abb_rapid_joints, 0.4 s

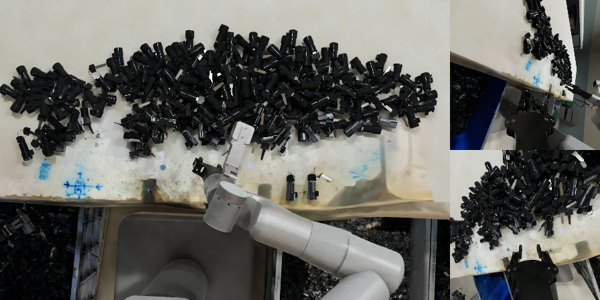R joints 47 45 -68 -124 134 -3 -79, 363 -104 73, 36 16 -92, -34 -90 -29, 41. L joints -26 117 90 -121 -128 10 -29, 224 344 62, 52 -53 -67, 30 -63 72, 18. Camera 299 -151 1292, 8 1 -100, 2 -100 -1
T_ROB_R: MoveAbsJ [47.3,45.1,-68.4,-123.6,133.8,-3.0,-79.3], vmax, fine, tool0;
T_ROB_R: g_MoveTo 41.1;
T_ROB_L: MoveAbsJ [-26.4,117.4,89.5,-120.7,-127.8,10.0,-28.6], vmax, fine, tool0;
T_ROB_L: g_MoveTo 18.4;

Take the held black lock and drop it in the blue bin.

T_ROB_R: MoveAbsJ [55.2,45.6,-76.3,-122.6,136.6,-6.9,-79.6], vmax, fine, tool0;
T_ROB_R: g_MoveTo 42.1;
T_ROB_L: MoveAbsJ [-24.7,117.7,95.6,-118.3,-126.9,4.6,-30.2], vmax, fine, tool0;
T_ROB_L: g_MoveTo 0.0;
